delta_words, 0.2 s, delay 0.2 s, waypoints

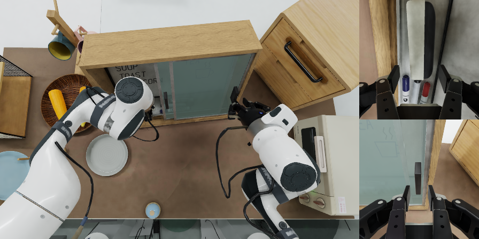R 227 653 162, -7 77 64, 99 0 11, 32. L -115 807 182, 0 99 11, -19 -11 98, 63. Camera 891, 2 99 15, 100 -2 0

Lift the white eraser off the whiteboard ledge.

R right 1 tipaway 0 L left 4 down 20 away 4 tipaway 1 tipleft 2 close 1
